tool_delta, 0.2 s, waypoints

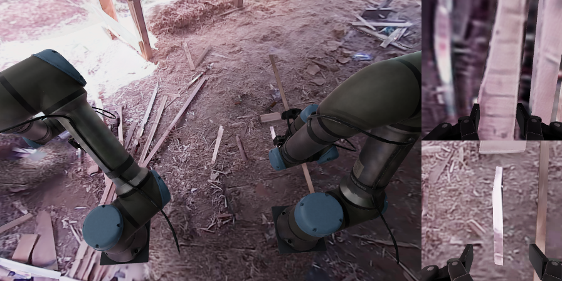R 322 978 548, -3 98 21, 99 -1 17, 76. L -605 1071 577, 9 96 -26, 95 0 31, 53. Camera 1114, -1 87 50, 100 2 0

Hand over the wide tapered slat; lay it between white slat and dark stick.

R499501500500500500499 L486500452501500500460
